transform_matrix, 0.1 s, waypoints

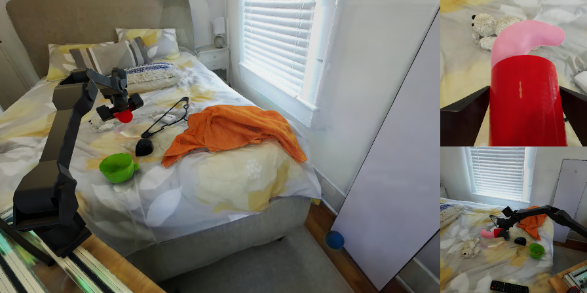R 466 -467 117, 66 -24 -71, -30 -95 5, 71. Camera -428 26 535, 47 -66 -58, -84 -53 -8
matrix: 0.693 -0.298 0.657 0.466 -0.181 -0.953 -0.241 -0.467 0.698 0.048 -0.714 0.117; gripper: 0.071

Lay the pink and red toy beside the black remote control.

matrix: 0.690 -0.299 0.659 0.466 -0.180 -0.953 -0.244 -0.467 0.701 0.050 -0.711 0.133; gripper: 0.030
